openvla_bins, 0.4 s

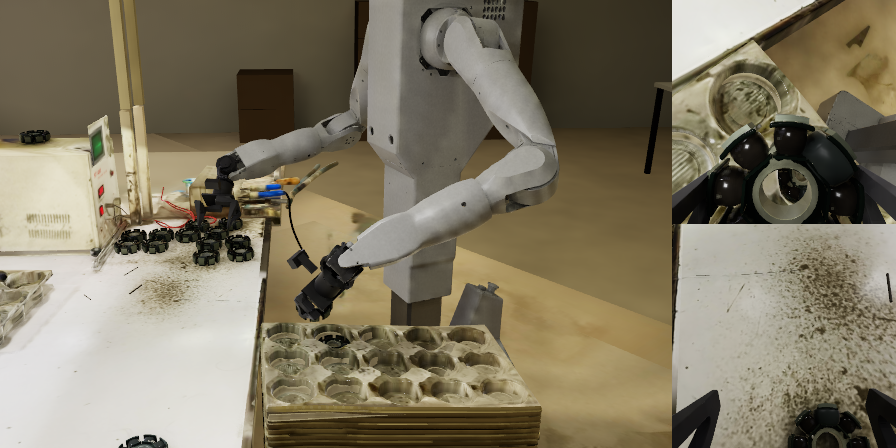R -372 0 2104, -13 85 -51, -99 -5 16, 90. L -52 184 1613, -35 49 80, 61 -53 59, 82. Base. Head 0 63. Camera 858, 0 -94 -34

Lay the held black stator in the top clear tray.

111 152 171 175 146 125 254 170 169 111 64 137 124 187 128 128 128 128 128
